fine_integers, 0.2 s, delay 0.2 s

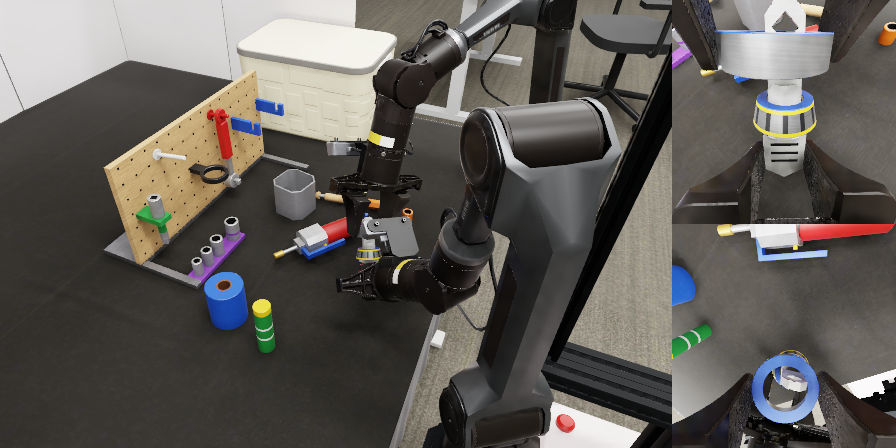R 228 39 135, 6 31 -95, -59 -75 -29, 52. L 207 77 61, 56 -49 -66, -75 -64 -16, 30. Camera 50 620 639, 29 -71 -64, -93 -38 1
22847,3950,13496,-26707,8981,589,5182,20685,7665,6086,24031,-12141,11723,2962

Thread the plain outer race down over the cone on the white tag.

22397,4360,11377,-26847,9191,625,1144,20690,7668,6086,24035,-12124,11725,0
